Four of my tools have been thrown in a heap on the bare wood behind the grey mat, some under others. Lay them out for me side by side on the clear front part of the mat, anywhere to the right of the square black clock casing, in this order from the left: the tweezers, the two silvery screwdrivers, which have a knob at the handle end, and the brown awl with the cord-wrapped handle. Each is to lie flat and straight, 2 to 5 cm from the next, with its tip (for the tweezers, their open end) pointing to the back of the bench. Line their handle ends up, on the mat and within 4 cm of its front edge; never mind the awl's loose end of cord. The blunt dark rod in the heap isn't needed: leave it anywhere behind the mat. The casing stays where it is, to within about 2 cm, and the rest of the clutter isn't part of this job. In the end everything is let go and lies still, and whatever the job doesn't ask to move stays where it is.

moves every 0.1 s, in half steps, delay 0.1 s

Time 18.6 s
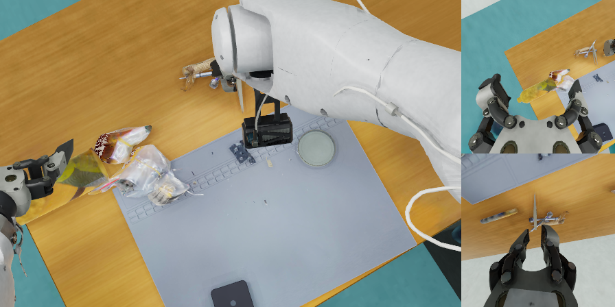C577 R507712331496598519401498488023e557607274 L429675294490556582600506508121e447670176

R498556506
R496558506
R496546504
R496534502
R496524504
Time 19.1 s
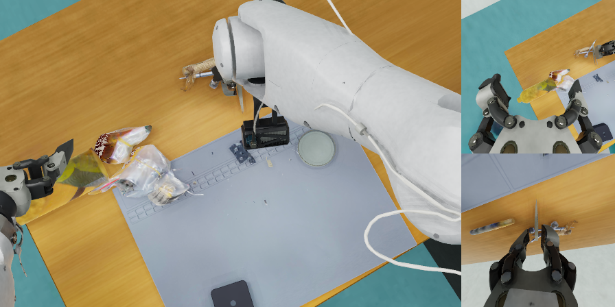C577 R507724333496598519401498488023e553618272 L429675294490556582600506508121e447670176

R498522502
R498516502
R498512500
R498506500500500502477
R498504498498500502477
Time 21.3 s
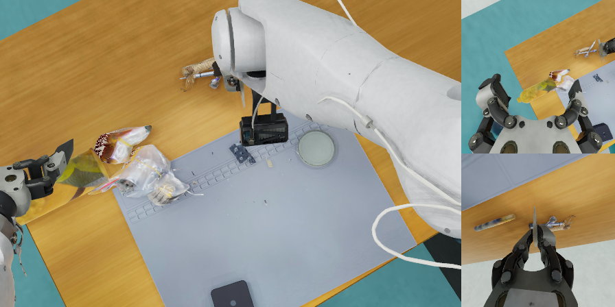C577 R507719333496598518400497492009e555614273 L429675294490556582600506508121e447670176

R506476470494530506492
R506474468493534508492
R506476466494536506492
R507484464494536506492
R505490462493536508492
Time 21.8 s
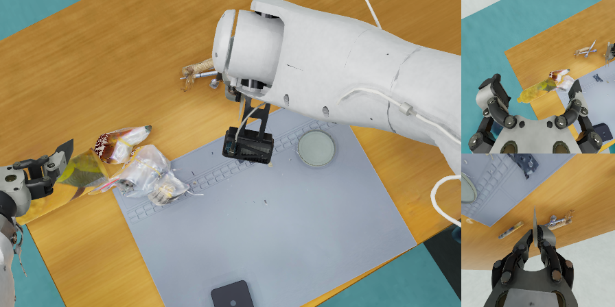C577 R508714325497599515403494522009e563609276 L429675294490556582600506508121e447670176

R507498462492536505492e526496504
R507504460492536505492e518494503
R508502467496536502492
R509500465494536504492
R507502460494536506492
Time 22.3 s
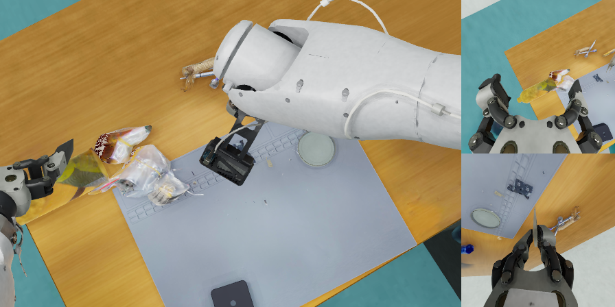C577 R509713316498599511417492555009e570609277 L429675294490556582600506508121e447670176

R507504460494536504492e510486501
R507504460494536504492e502480502
R510500469496534500492
R510502467496536500492
R510502467496536502492
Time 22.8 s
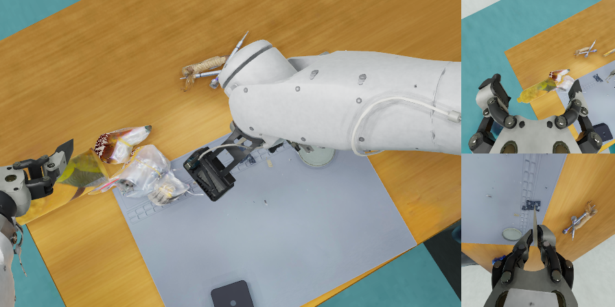C577 R510713306498600506441494580009e573607277 L429675294490556582600506508121e447670176

R507502462494536502492
R509502465494536502492
R507502462496536502492
R509504463496538502492
R507504460494536502492e522520498
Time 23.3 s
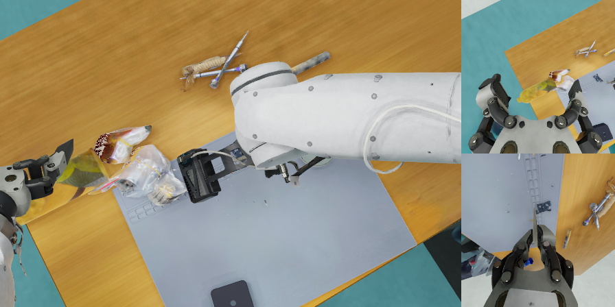C577 R511713298498600504472496596009e577608277 L429675294490556582600506508121e447670176

R509504461494536500492e524524498
R507504460494538502492
R505504460494536502492
R507504462496536500492
R507502460496536500492
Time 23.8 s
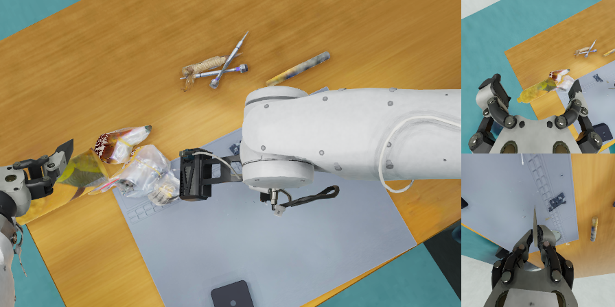C577 R513714289499600500507500600009e582612276 L429675294490556582600506508121e447670176

R509502461494536500492
R509504463494538500492
R507504462496538498492
R507504460496536498492
R507504458496536500492e521532491
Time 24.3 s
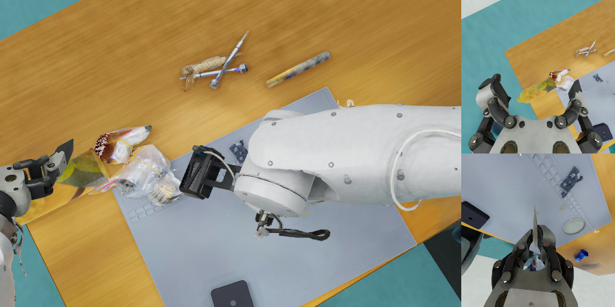C577 R514714281499600498541502591009e585615275 L429675294490556582600506508121e447670176

R509504461496536498492e521534489
R507504458494536498492
R505502460494538498492
R507502460496538498492
R507504462496536498492
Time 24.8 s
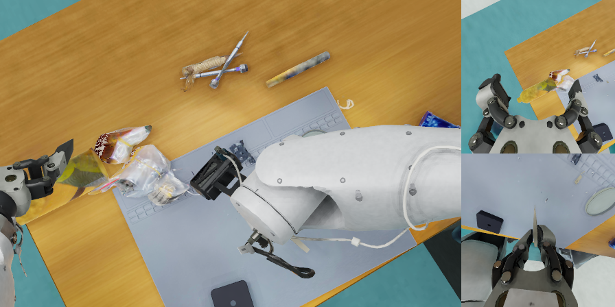C577 R516714273501600495570503571009e589621274 L429675294490556582600506508121e447670176

R507506460496536498492
R507506462496536498492
R504524466496528498492
R504536478498520498492e460444523
R512538495504514494492e461456519
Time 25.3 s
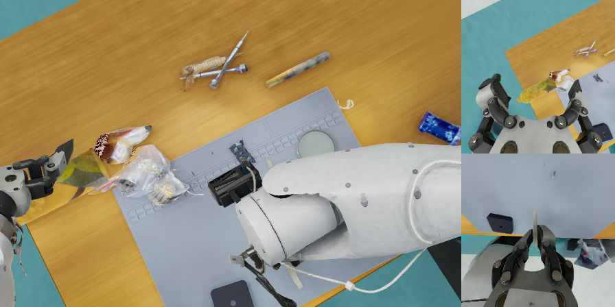C577 R517717263499599490588506547009e590624273 L429675294490556582600506508121e447670176

R512524505504506494492
R504518500
R500520500
R500522498
R500520498e482490505
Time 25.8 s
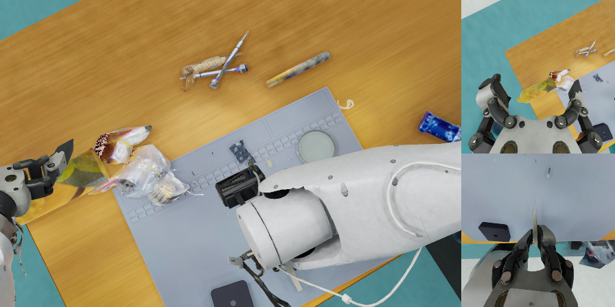C577 R519723264501600491590503543009e585620275 L429675294490556582600506508121e447670176

R500514498e479482507
R504512504
R502514504
R502516502
R500510500500500500515e486490503
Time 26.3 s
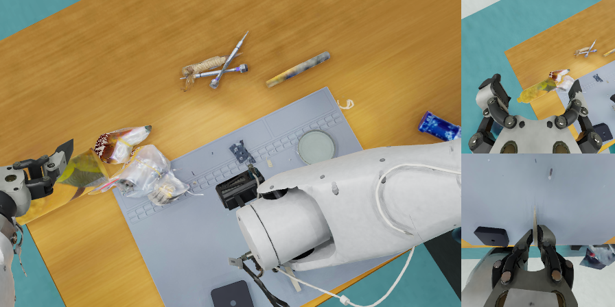C577 R519727264501600491590503543009e582619275 L429675294490556582600506508121e447670176

R500504500500500500515e488488503
R502500504502500498512
hold
hold
hold
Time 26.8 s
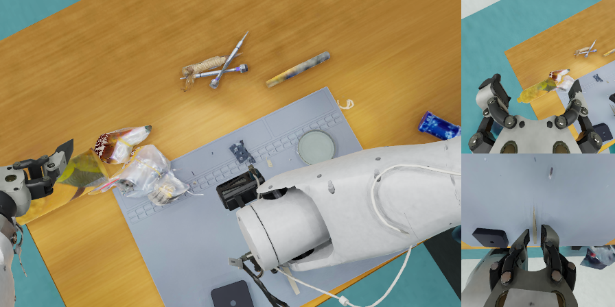C577 R519727263501600491591502542022e581617276 L429675294490556582600506508121e447670176

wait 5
R500478500
R500456500
R495430518504490504495
R494416532506480506495e499406508
R495442548507470509500e486410505
R496476558510464507500
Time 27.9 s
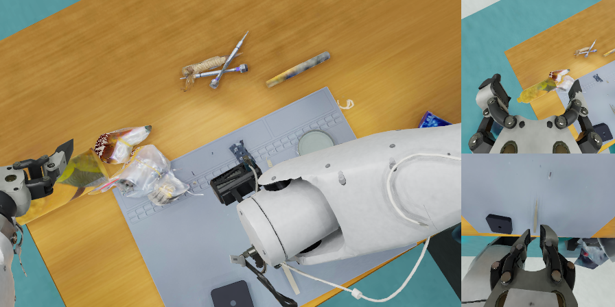C577 R517714266499600492586505551019e582606277 L429675294490556582600506508121e447670176

R500494558510464505500
R498496558510464505500
R498496556512464505500
R496496556512466505500
R496496554510466503500
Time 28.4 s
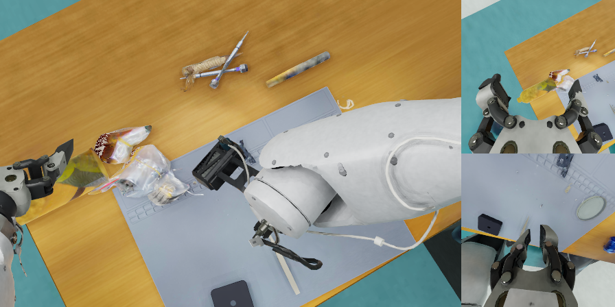C577 R516712279494600499564504577018e578596277 L429675294490556582600506508121e447670176

R498496556510464503500
R498496556512464503500e500494500
R498496556512466503500e502498500
R496498552510466503500
R496498554512466501500
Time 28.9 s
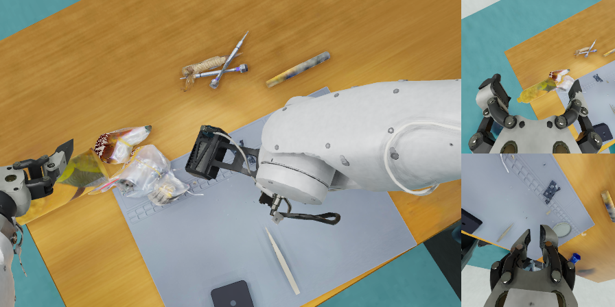C577 R514712291489599506534498594018e576593276 L429675294490556582600506508121e447670176

R496496554514466501500
R496496554514464501500
R498498554512464501500
R496496556512466499500e498504500
R496496556514466499500
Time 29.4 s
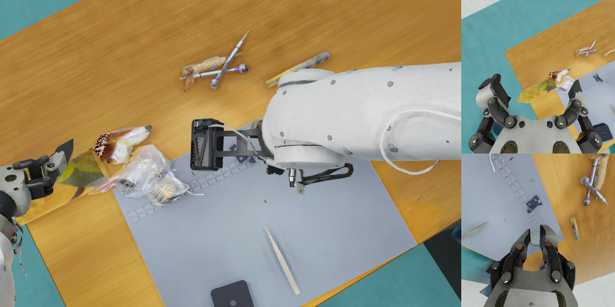C577 R513711304485598512502488599018e574592276 L429675294490556582600506508121e447670176

R492498552514466501500
R498500550514466497500
R498500550514466497500
R496500550514466497500
R498500552514468495500
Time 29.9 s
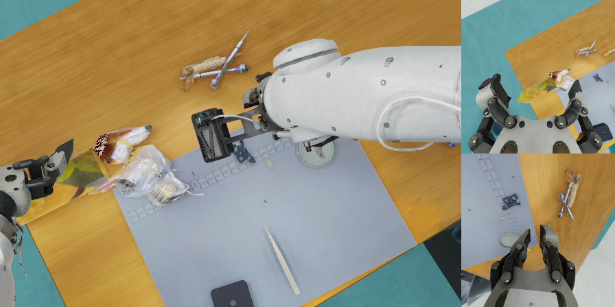C577 R511711316480596520470475592018e571593276 L429675294490556582600506508121e447670176

R496500552516468495500
R496500552516466495500e494516502
R498500550517466493500e496518502
R494500550516468495500
R497500548514470495500
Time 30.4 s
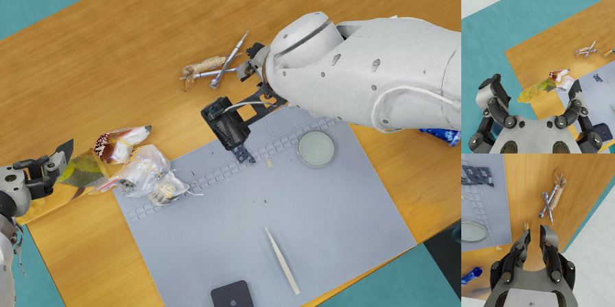C577 R510711330476593527442464573018e568596276 L429675294490556582600506508121e447670176

R499502540512474495500
R500502532510482495500
R498504526508486495500
R496504522508488497500
R499504518506490498500
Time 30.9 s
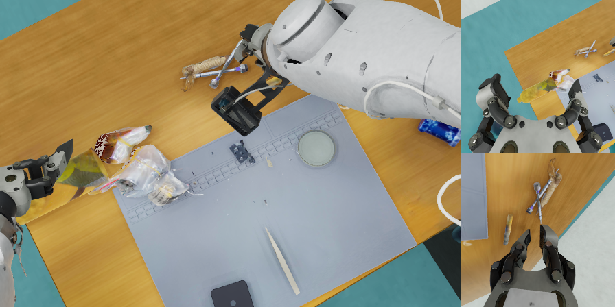C577 R510711338474591531428460557018e565599276 L429675294490556582600506508121e447670176

R499504514504492498500
R501504516504494496500
R499504514504492496500
R499504514504492498500
R499502510
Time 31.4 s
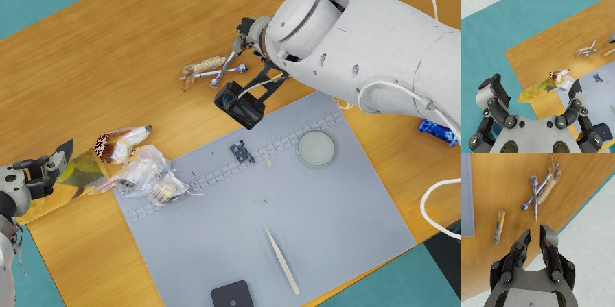C577 R509712342473590533423459549018e563601276 L429675294490556582600506508121e447670176

R502502504
hold
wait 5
R498512504502500498500
R493524510
R491536511504502498500
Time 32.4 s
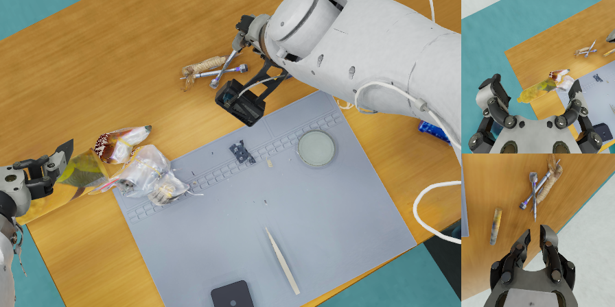C577 R509713344473590534423459548018e562604276 L429675294490556582600506508121e447670176

R491540513504502496500
R489540511
R487536511
R491528509
R493522508
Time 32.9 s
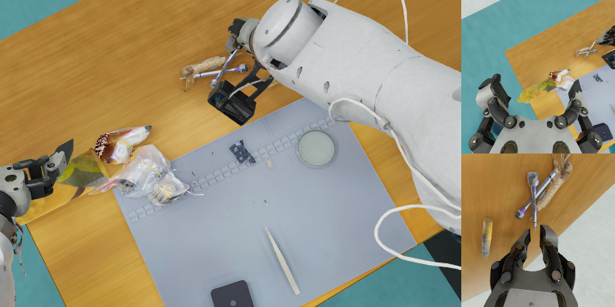C577 R506722347475590536422459548018e557616273 L429675294490556582600506508121e447670176

R496516506
R496516506
R496514504
R498512504
R498510504
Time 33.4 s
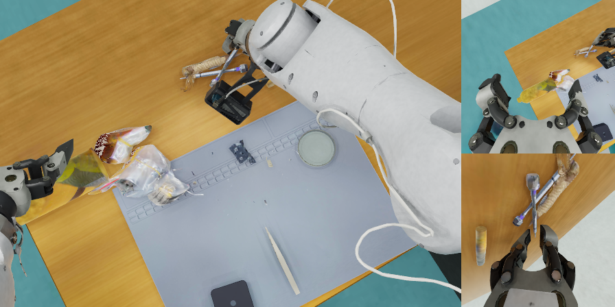C577 R505726349475590536422459548018e554624271 L429675294490556582600506508121e447670176

R498508504
R498506502500502500482
R500502500500502500482
R500500500500500500493
hold
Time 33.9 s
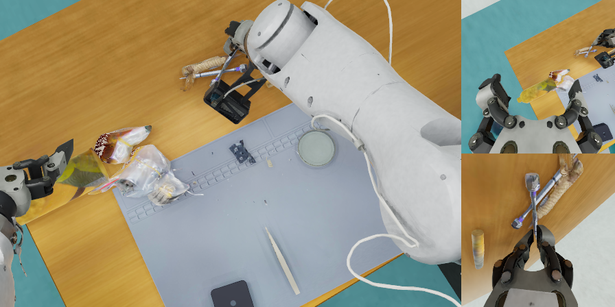C577 R505727350475590537423459548005e553627269 L429675294490556582600506508121e447670176

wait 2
R500488500
R500476500
R500456504
R500440506
R500458506
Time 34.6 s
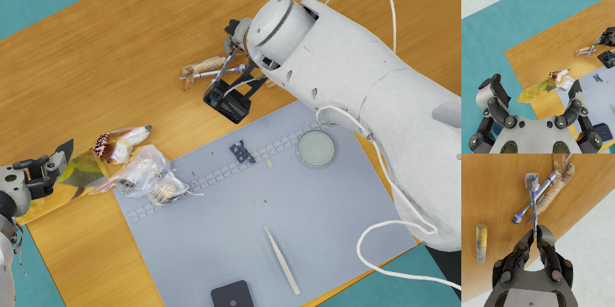C577 R505723349476590536422460548005e554621272 L429675294490556582600506508121e447670176

R500480506e514486507
Re512500503
hold
hold
hold
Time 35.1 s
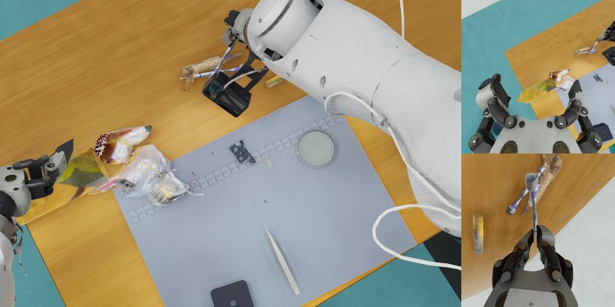C577 R505718350475590537422459548005e557615273 L429675294490556582600506508121e447670176

hold
R505490480500494496496
R511480463499488492496
R516472447499482488496
R520472443499478486496
R518478445497480488496
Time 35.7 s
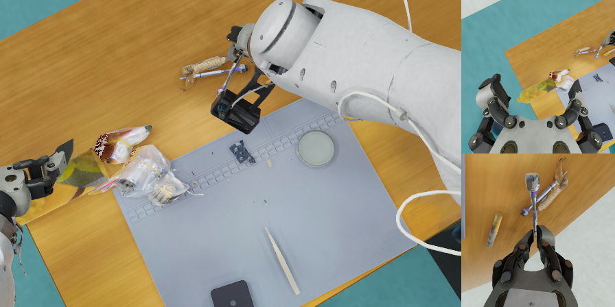C577 R507716340478592533415465540005e559606275 L429675294490556582600506508121e447670176

R520486445499480488496
R520494439499478486496
R520498439497480488496e516468499
R518496441497480488496e518470499
R519498435497478490496
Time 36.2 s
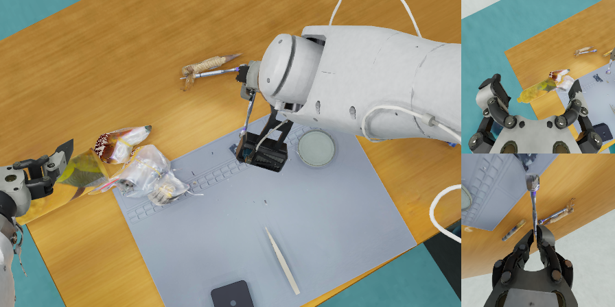C577 R513714325483595527406477524005e562594275 L429675294490556582600506508121e447670176

R514498439497478490496
R520498439495480488496
R520498437495478488496
R518500439497478490496
R518500439497478490496
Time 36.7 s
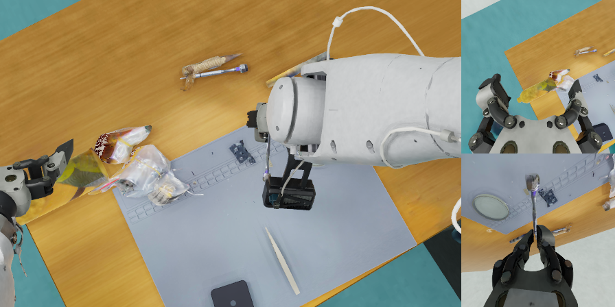C577 R518714309488597521401487505005e563587274 L429675294490556582600506508121e447670176

R521500435495476490496
R518500439495478490496e504484496
R518500439495478490496e504486496
R515500433495476492496
R516500439495478492496
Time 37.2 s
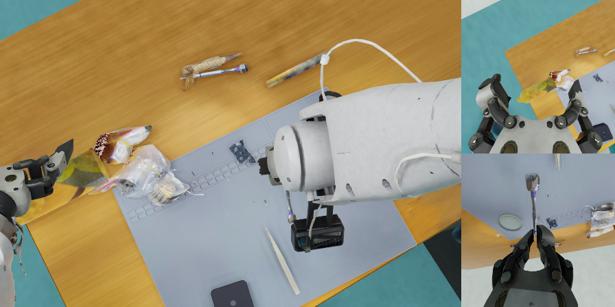C577 R523715293493599514401496485005e562583273 L429675294490556582600506508121e447670176

R518502437495478492496
R521504435493476491496
R518506439493476491496
R515520455496482494496
R512530467496488496496
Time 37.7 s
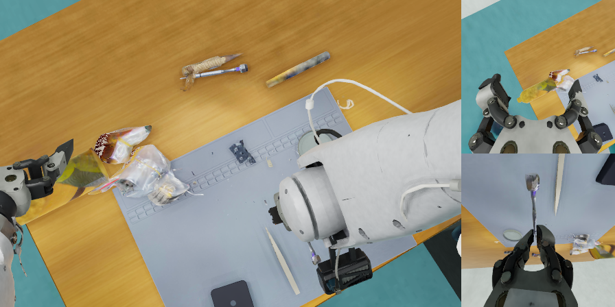C577 R527716278498600508406501465005e559581271 L429675294490556582600506508121e447670176

R510534469496490496496e495528508
R508526476496492498496e497524508
R503524488
R502522498
R502520500
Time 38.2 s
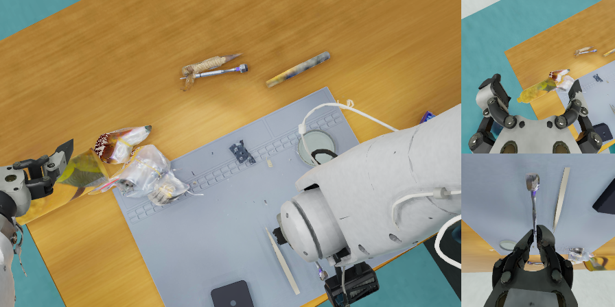C577 R529723273499600506409502459005e558586272 L429675294490556582600506508121e447670176

R500516500
R500510500
R500510500
R500514500
R500516502
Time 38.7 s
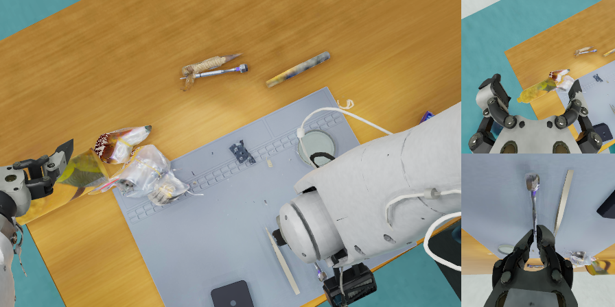C577 R529726272500600506409502459005e557589273 L429675294490556582600506508121e447670176

R500510500500500498517
R500502500500500498517
R500500500500500500512
hold
hold
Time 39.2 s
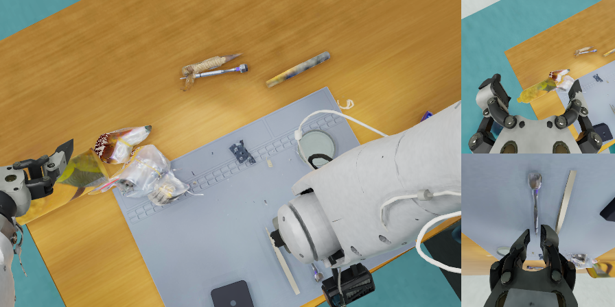C577 R529728272500600506409502459021e556590273 L429675294490556582600506508121e447670176

hold
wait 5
R502478502
R500456502
R490434521504488500495
R483424537508478501495
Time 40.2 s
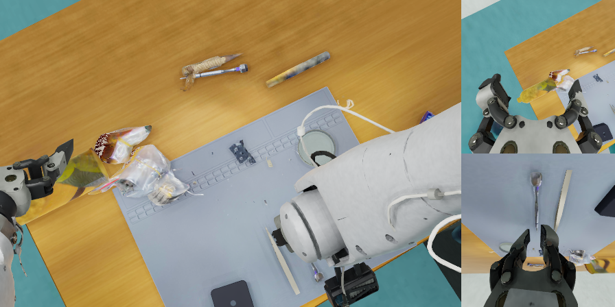C577 R529722273500600506410503457020e557586272 L429675294490556582600506508121e447670176

R474448554510470501500
R472478560510466499500
R473494564512466499500e486504497
R475496564512464497500e492510501
R474498560510466497500
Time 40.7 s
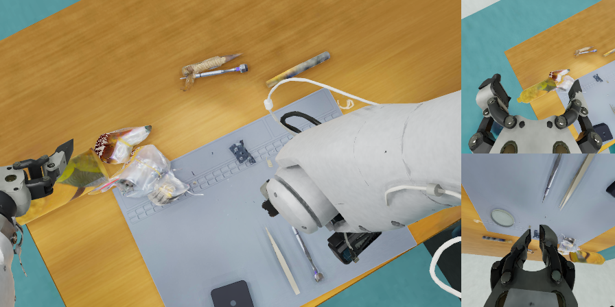C577 R524714287498599514426508433016e554578269 L429675294490556582600506508121e447670176

R472498560510466497500
R474498560510464497500
R476500560510466495500e494518506
R476500560512466495500e499522508
R470498558510466497500
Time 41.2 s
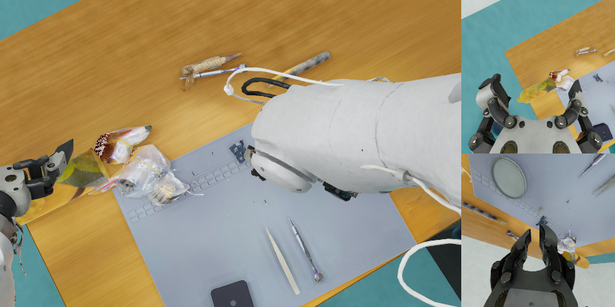C577 R517713304495597522452517414016e550582269 L429675294490556582600506508121e447670176

R474498558510466495500
R474498560513466493500
R474500558513466493500e499530508
R474500560513466493500e505534510
R474500554510472495500
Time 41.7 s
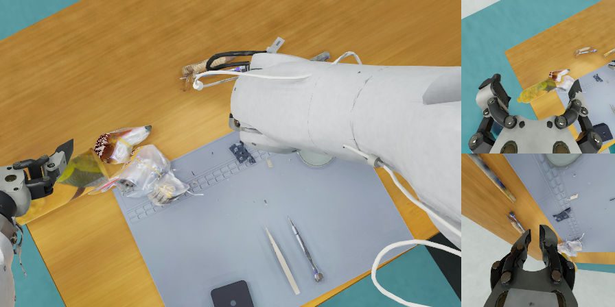C577 R510712320492595530484529406016e547587269 L429675294490556582600506508121e447670176

R477498546510476495500
R481500537508480495500
R486504529506484494500
R488504525504488496500
R489504519502490498500
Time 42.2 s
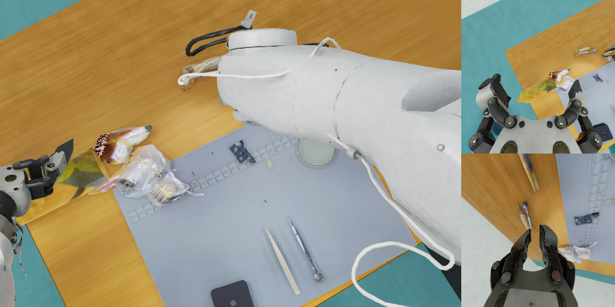C577 R505711331490593535503536407016e545593269 L429675294490556582600506508121e447670176

R493504516502492498500
R493504514504492498500
R493504512504492498500
R493504512502494498500
R493504514502494498500
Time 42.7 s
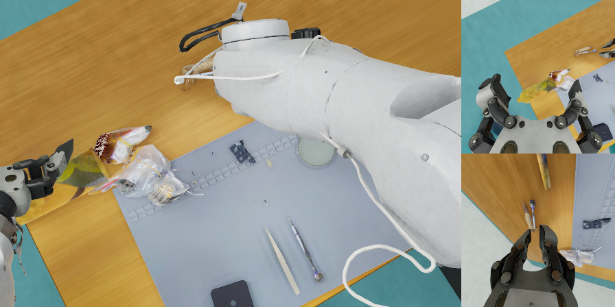C577 R503712335489592537511538408016e544596269 L429675294490556582600506508121e447670176

R495502508e486508493
Re488502493
hold
hold
hold
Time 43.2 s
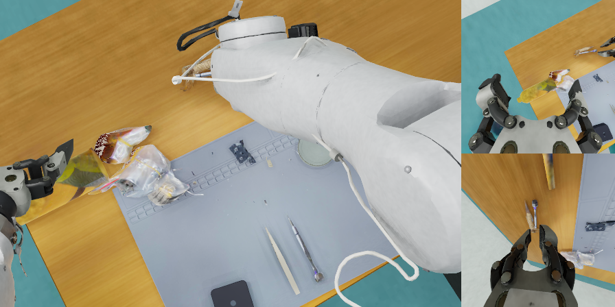C577 R503712336489592537513539409016e542599268 L429675294490556582600506508121e447670176

R495518508
R493538516
R493554516
R493558514
R495544510
R498530506
